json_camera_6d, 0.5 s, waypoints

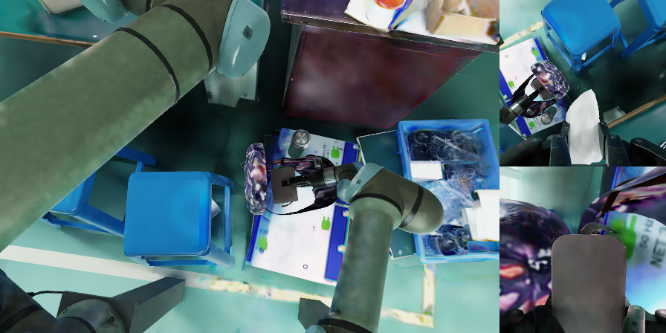R 160 78 1373, -87 19 46, 49 17 85, 62. L -82 -236 632, 0 25 97, -80 -58 15, 32. Camera 1530, 1 -24 -97
{"right": {"position": [0.160, 0.078, 1.373], "rotation": [-0.083, -0.966, 0.244, 0.495, 0.173, 0.852], "gripper": 0.062}, "left": {"position": [-0.082, -0.236, 0.632], "rotation": [-0.597, 0.778, -0.196, -0.802, -0.579, 0.149], "gripper": 0.032}}

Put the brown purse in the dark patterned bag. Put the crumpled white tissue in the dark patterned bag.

{"right": {"position": [0.177, 0.077, 1.370], "rotation": [-0.083, -0.968, 0.235, 0.495, 0.164, 0.853], "gripper": 0.087}, "left": {"position": [-0.082, -0.236, 0.632], "rotation": [-0.596, 0.778, -0.196, -0.803, -0.578, 0.149], "gripper": 0.000}}
